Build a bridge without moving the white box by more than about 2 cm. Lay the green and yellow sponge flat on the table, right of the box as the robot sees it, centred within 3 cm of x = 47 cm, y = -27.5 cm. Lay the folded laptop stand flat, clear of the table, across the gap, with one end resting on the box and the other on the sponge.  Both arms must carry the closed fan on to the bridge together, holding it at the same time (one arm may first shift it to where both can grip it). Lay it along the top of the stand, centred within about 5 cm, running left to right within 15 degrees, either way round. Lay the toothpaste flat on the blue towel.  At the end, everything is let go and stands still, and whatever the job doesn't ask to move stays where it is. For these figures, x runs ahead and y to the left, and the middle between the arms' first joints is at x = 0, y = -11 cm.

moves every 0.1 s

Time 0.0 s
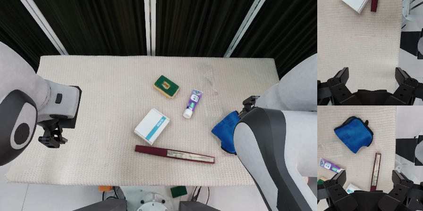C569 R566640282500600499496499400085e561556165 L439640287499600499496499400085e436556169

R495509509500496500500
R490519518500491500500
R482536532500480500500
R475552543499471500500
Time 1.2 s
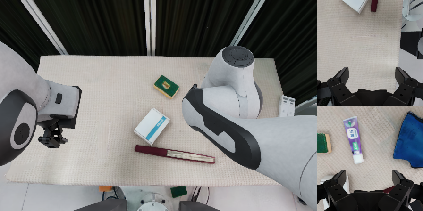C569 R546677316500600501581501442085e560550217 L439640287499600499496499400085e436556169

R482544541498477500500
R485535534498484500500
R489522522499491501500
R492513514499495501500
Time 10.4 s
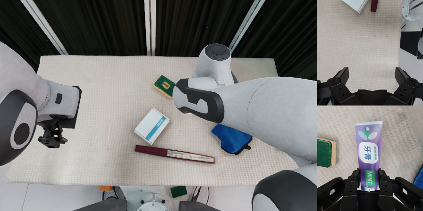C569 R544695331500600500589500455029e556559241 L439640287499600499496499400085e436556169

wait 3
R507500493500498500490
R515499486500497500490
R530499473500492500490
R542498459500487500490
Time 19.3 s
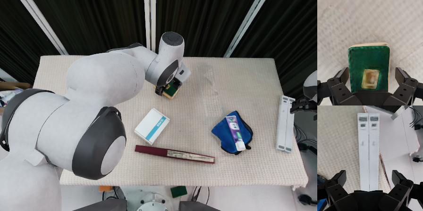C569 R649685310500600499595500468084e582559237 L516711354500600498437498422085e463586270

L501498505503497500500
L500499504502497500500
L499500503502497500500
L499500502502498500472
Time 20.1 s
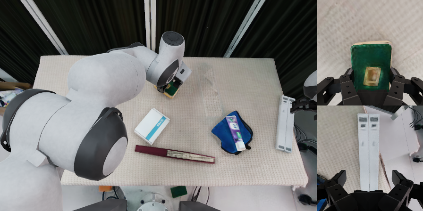C569 R649685310500600499595500468084e582559237 L516711355500600500439500421057e463586270

L499501498
L499500498
L499500498
L499500498
L499500498
L499500498
L499497498
L499494498
L499486499
L499479499
L499469498
L499462497
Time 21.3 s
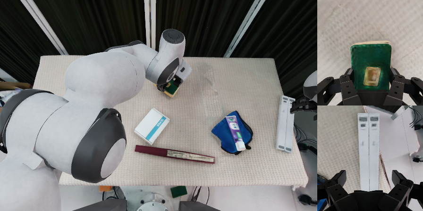C569 R649685310500600499595500468084e581559237 L516707356500600501439501421057e463584268

L499460496
L499461495
L500473494
L501484493
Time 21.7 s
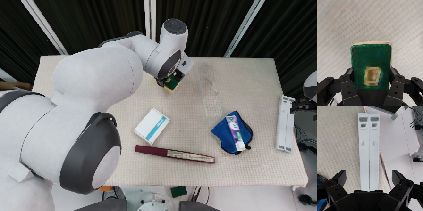C569 R649684310500600500595500468084e581559237 L516697357499600502439501421057e462579265

L502494493
L502498493497500498500
L502499495498500498500
L502497497
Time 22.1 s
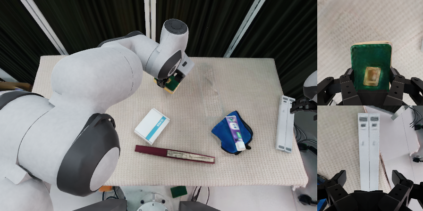C569 R649685310500600500595500468084e581559237 L516697355499600501439500421057e461579265

L501497499
L501497500
L500497500
hold
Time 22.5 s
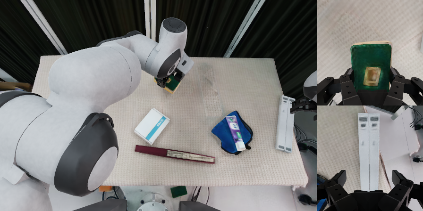C569 R649685310500600500595500468084e581559237 L516696355500600500439500421057e461578265

hold
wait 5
L506500494500497500500
L512500487500495500500
L522500474500487500500
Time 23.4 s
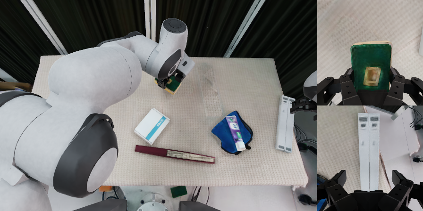C569 R649685310500600500595500468084e581559237 L517696353501600499441500420057e461578264

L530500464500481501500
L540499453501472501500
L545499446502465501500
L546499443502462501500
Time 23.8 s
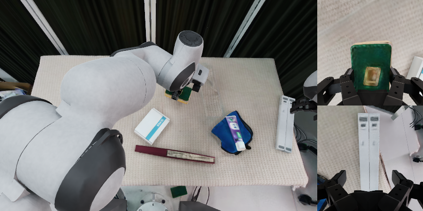C569 R649685310500600500595500468084e581559237 L530696338501600497465498407057e466575259

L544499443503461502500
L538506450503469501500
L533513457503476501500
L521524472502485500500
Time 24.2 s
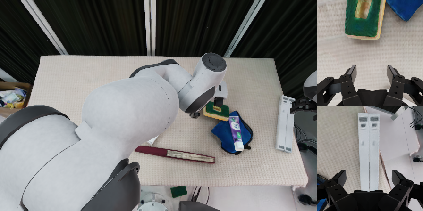C569 R649685310500600500595500468084e581559237 L543698321500600498493498400057e472572252

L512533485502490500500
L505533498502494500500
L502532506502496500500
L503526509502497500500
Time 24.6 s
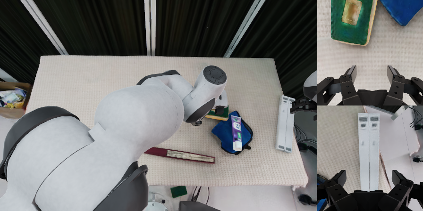C569 R649685310500600500595500468084e581559237 L544706317500600498497498400057e474574252

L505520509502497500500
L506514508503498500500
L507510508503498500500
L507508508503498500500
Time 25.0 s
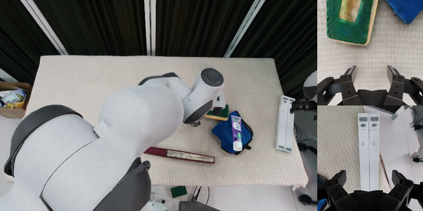C569 R649685310500600500595500468084e581559237 L543709317500600498498498400057e475575253

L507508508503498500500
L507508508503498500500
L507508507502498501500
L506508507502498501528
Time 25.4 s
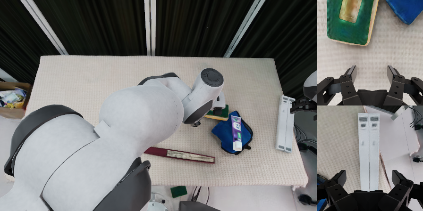C569 R649685310500600500595500468084e581559237 L543709317500600498498498400058e475575253

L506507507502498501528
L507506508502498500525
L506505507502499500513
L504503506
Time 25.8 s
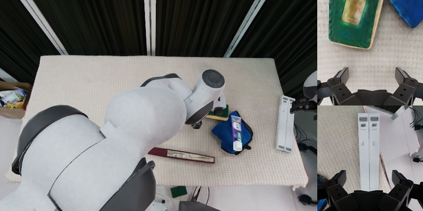C569 R649685310500600500595500468084e581559237 L545710318500600499500499400085e477577254

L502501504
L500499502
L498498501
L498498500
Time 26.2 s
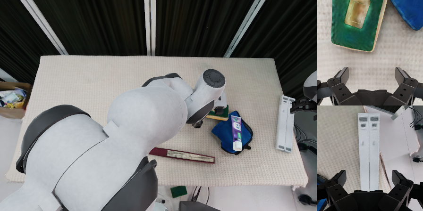C569 R649685310500600500595500468084e581559237 L546711319501600500500500400085e478578254

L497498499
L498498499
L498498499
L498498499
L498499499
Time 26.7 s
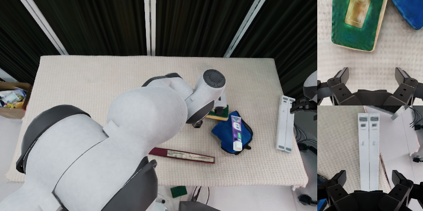C569 R649685310500600500595500468084e581559237 L545711319500600500500500400085e478578254

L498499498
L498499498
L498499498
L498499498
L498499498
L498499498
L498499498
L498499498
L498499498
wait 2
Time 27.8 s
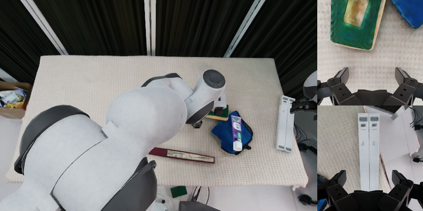C569 R649685310500600500595500468084e581559237 L545711319500600500500500400085e477577254

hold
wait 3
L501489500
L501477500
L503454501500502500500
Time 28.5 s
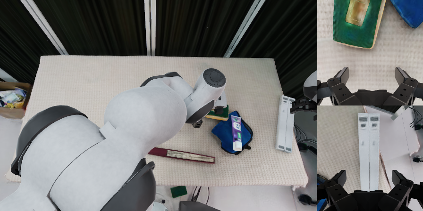C569 R649685310500600500595500468084e581559237 L545708319500600500500500400085e476575253

L505435500500503500500
L526433505500508500500
L547438509499513500500
L562462514499515499500
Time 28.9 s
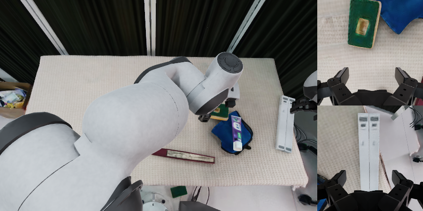C569 R649685310500600500595500468084e581559237 L548690319499600501495501400085e473569248

L570486517499515499500
L563506517499512500500
L555518517498509500500
L539520514498507500500
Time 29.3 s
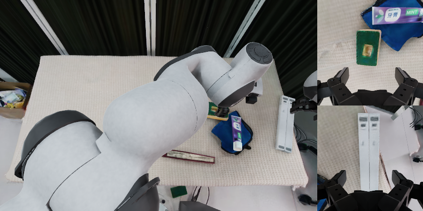C569 R649685310500600500595500468084e581559237 L565683322500600501485501401085e479576250

L526515512499505500500
L516509509499504500500
L511504506499504500500
L509502504499504500500
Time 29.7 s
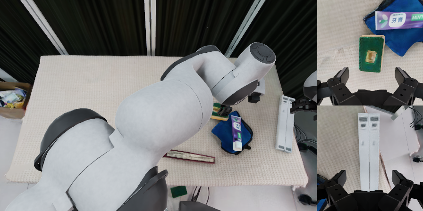C569 R649685310500600500595500468084e581559237 L568686324499600500483500401085e482580253

L509502503499503500500
L509504503
L508505502
L505504501
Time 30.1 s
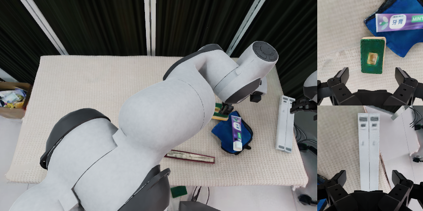C569 R649685310500600500595500468084e581559237 L570686324499600500481500402085e483582254

L502503500
hold
L499498500
L498497499
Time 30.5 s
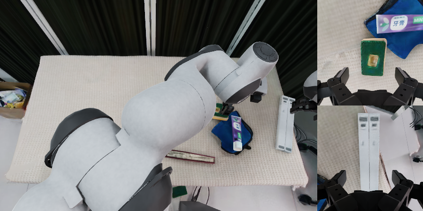C569 R649685310500600500595500468084e581559237 L571687325499600500481499402085e484583254

L498497499
L498498498
L499498498
L499498497
L499498497
L499498497
L499498498
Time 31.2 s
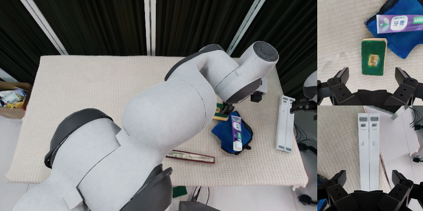C569 R649685310500600500595500468084e581559237 L571687325499600500481500402085e484583254

L498499498
L498500498
L498501498
L498501498
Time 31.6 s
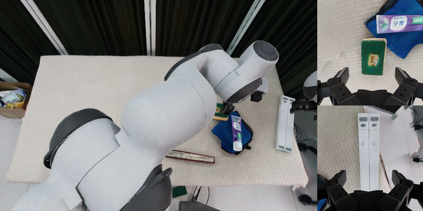C569 R649685310500600500595500468084e581559237 L571686325499600499481499402085e484583254

L498501499
hold
hold
hold
